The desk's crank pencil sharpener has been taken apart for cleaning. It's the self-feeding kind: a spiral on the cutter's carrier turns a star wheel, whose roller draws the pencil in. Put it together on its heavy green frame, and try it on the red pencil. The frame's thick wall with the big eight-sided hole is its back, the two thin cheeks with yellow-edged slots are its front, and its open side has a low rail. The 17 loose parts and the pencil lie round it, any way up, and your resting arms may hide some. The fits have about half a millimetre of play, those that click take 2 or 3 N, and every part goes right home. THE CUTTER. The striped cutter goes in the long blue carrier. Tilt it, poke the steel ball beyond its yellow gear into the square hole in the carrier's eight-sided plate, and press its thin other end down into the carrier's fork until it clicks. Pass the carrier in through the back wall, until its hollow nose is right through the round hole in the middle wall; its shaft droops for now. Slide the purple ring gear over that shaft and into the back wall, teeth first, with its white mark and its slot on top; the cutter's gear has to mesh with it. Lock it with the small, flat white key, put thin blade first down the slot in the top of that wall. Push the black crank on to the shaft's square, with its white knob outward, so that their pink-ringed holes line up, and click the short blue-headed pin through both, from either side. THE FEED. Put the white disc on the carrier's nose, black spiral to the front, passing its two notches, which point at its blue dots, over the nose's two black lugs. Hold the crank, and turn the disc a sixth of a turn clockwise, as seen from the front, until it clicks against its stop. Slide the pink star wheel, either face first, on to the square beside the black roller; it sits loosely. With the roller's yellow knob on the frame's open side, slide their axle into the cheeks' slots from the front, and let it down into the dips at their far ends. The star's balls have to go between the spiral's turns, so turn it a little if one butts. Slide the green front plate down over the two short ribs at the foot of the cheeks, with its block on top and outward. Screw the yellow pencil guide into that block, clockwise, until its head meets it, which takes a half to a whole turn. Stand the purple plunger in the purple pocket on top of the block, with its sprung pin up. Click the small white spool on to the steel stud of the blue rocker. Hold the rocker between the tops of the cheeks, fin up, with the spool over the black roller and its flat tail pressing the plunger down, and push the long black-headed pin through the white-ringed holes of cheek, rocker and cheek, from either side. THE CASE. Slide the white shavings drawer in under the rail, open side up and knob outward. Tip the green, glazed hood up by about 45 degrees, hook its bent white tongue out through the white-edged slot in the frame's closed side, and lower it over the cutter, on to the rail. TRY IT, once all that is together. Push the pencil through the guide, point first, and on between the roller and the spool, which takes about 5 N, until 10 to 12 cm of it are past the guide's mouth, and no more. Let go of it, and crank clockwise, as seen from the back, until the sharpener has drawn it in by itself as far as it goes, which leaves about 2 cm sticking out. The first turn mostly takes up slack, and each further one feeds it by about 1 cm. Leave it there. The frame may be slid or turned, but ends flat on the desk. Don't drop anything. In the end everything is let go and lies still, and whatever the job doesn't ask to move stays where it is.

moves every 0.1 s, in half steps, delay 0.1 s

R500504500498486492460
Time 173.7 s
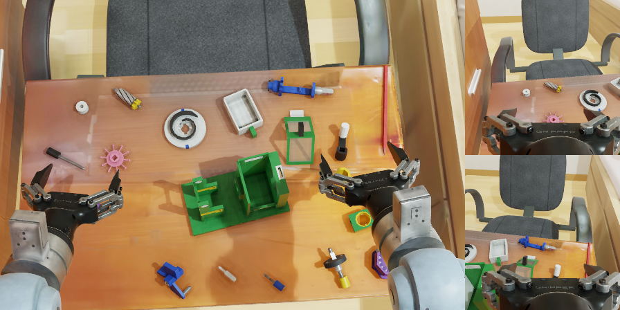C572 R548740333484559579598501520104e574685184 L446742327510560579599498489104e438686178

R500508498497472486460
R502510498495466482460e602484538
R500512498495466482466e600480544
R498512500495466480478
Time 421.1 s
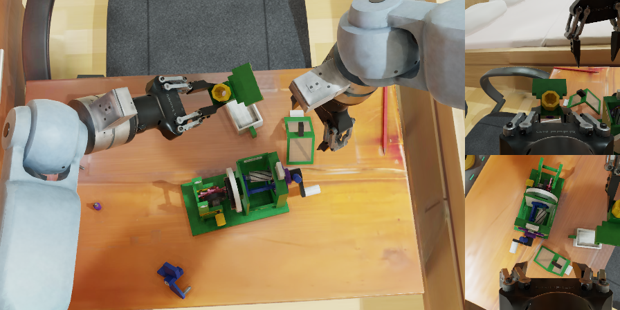C572 R531738338483599501450491586072e609615297 L499734353573553543536522410030e438698231

L509472515491480473490e497500486
L505468520488474467490e495500484
L501470520482472463490e493500482
L495476518478470463490e493500480
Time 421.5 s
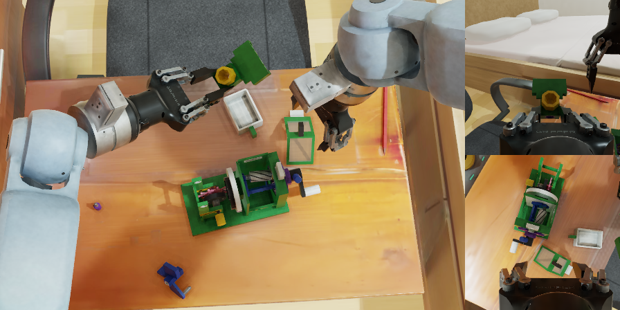C572 R531738338483599501450491586072e609615297 L501728357576542550551509414030e438698229

L489486515474468463490e493500478
L485496509468470462490e493500476
L482508503466472464490e493500478
L482516499466476466490e493500478
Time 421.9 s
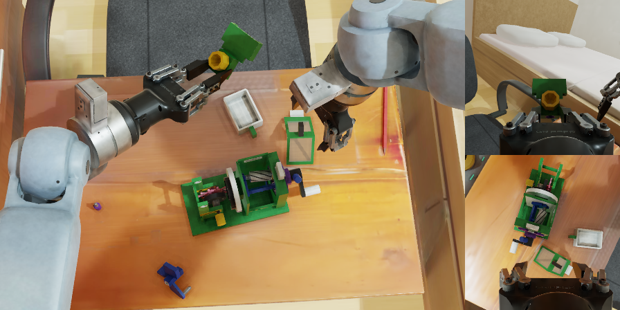C572 R531738338483599501450491586072e609615297 L499724361573530561568472432030e437698224

L487524489466480470490e493498480
L489526487469484476490e493498482
L493526486475488483490e495498484
L497520488481492487490e497500488
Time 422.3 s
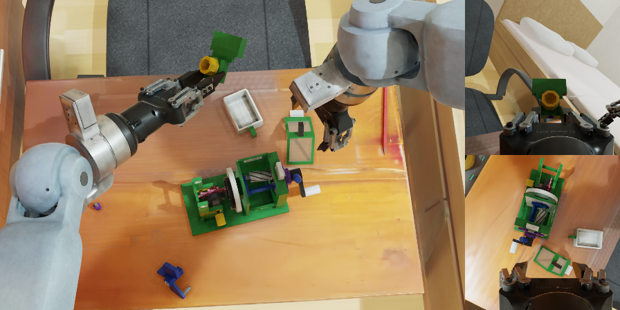C572 R531738338483599501450491586072e609615297 L497727359571529564567444451030e436698221

L499514490488496491490e498500492
L498506496494498498490e498500496
L496504498
hold
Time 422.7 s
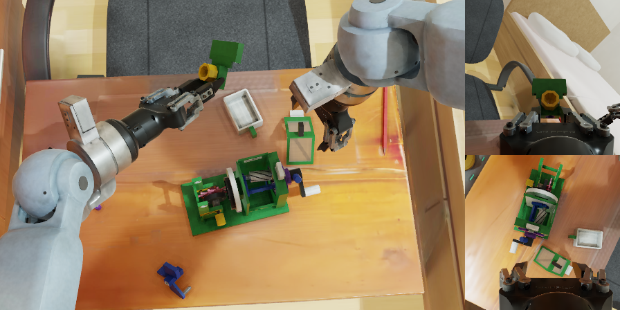C572 R531738338483599501450491586072e609615297 L497730358570531564566437458030e435698220

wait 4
L498500502e500500498
L494498504498496496490e500500496
L486496505496490492490e498500492
L476496507493486490490e497498486
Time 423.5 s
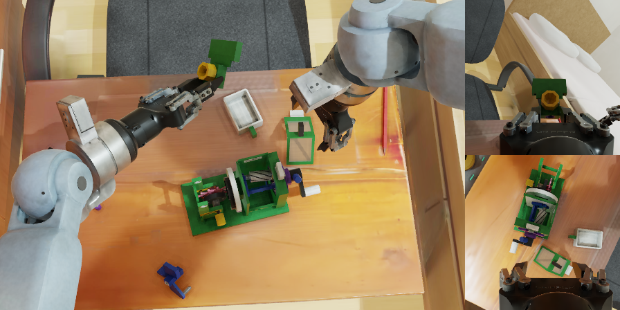C572 R531738338483599501450491586072e609615297 L496729358570530565565435460030e435698219

L470496506489484487490e497498484
L464496508487480485490e495498482
L460500504485478483490e495498478
L458502500483478481490e495496476
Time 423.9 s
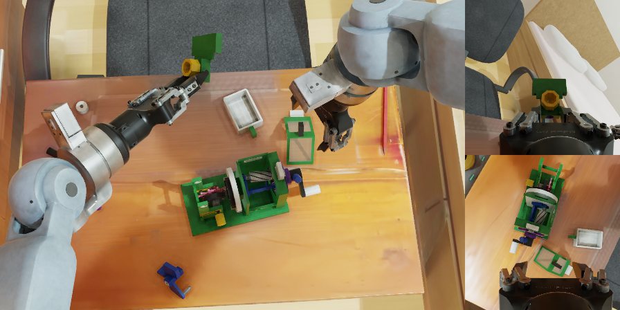C572 R531738338483599501450491586072e609615297 L490728359564529571562426474030e434698216

L456506496479478479490e493496476
L459512490475478479490e493496474
L461516482473478476490e494494472
L467518476471480474490e494494472
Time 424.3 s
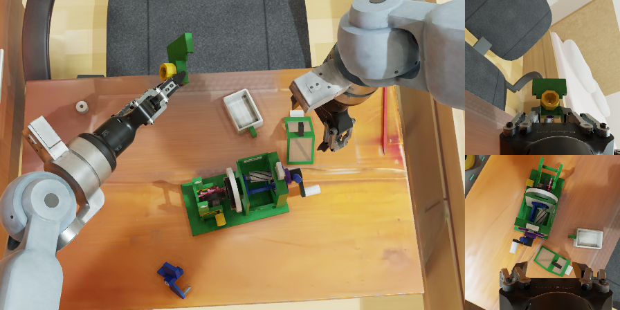C572 R531738338483599501450491586072e609615297 L482730358557531576551414497030e433697211

L472522468469484476490e494494472
L478522463469486476490e494494472
L486520459469488474490e494492472
L493518454469492474490e494492472
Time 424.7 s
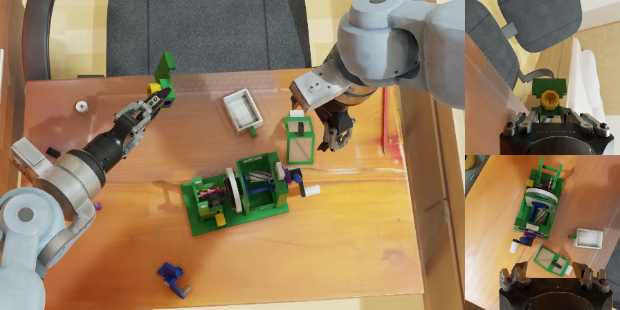C572 R531738338483599501450491586072e609615297 L477734352554538575533408523030e432696205

L499514450471494476490e493492474
L505512448473496478490e493492474
L511508449475498479490e493492476
L513504453477500481490e495492480
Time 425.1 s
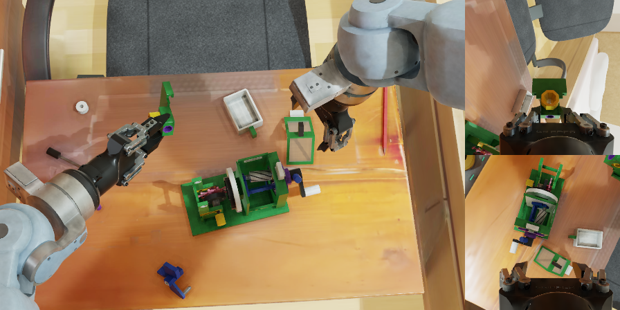C572 R531738338483599501450491586072e609615297 L478737341559543569515411543030e431694200

L514500457481502483490e495494484
L514496463485504485490e497494486
L510498466487504489490e497496488
L507496476490502491490e499496490
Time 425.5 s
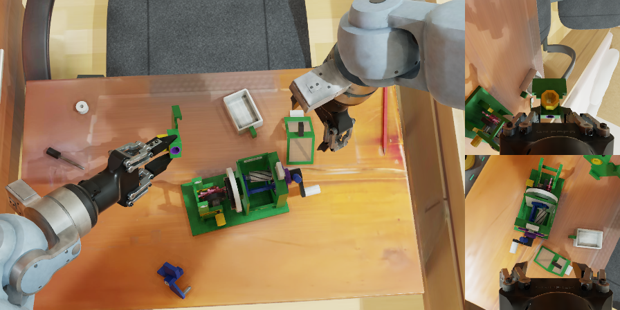C572 R531738338483599501450491586072e609615297 L481738333565544561505416555030e430693197

L505496486494500496490e498498494
L500500496e500498496
hold
hold
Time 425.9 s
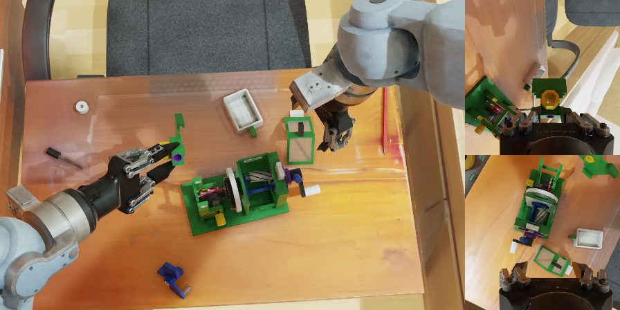C572 R531738338483599501450491586072e609615297 L482737330567545560503418558030e429693196

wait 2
L496504502498498500490e500500502
L486518507488492497490e498502508
L473536511474486497490e495504518
L466550506460482494490e492506528
L470552496451480489490e490508534
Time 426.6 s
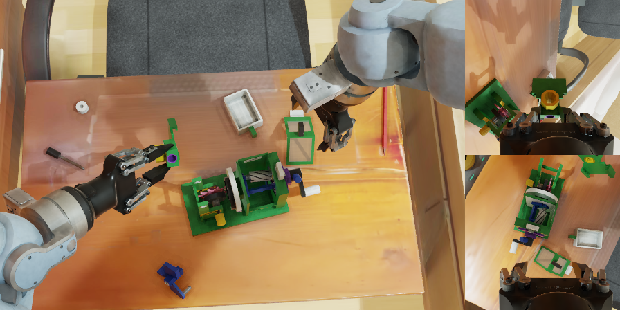C572 R531738338483599501450491586072e609615297 L479742331564551557497427569030e429693198

L481550481443482485490e488506537
L498538464439486479490e488506539
L513520453439492475490e490506537
L523500447443496473490e490504536
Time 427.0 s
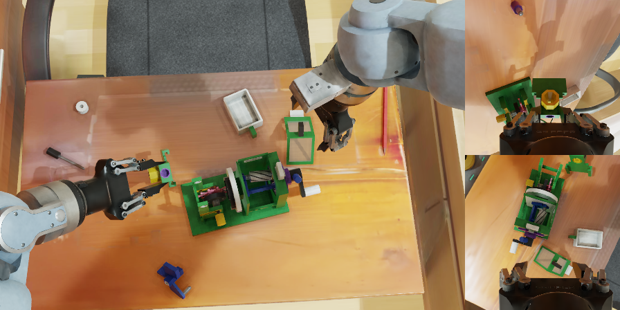C572 R531738338483599501450491586072e609615297 L477751324566564540480464591030e427694205

L527484455451498475490e490502532
L524478463463500480490e493502524
L517482477479500487490e495500514
L507494490492500494490e498500504
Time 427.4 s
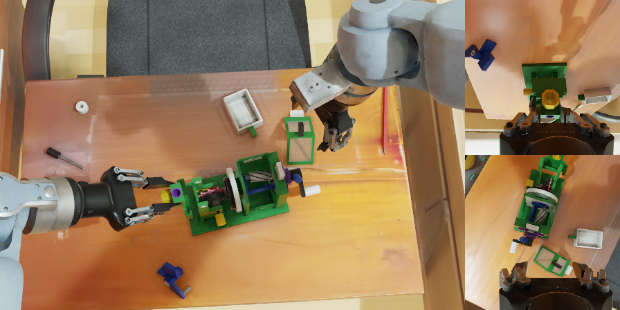C572 R531738338483599501450491586072e609615297 L482748316576561521476497597030e425695210

hold
hold
hold
hold
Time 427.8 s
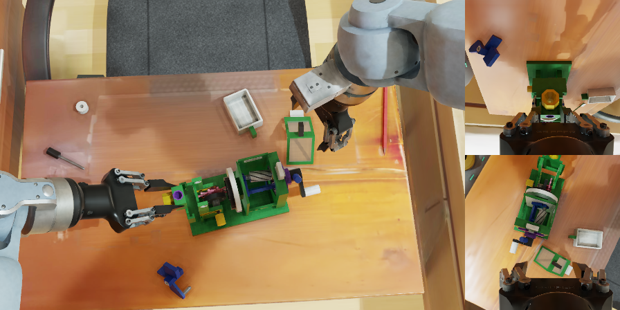C572 R531738338483599501450491586072e609615297 L483748315577560519476500597030e425695211

L502498502
L506500502
L510500503
L510500501
L508500502
L504500502
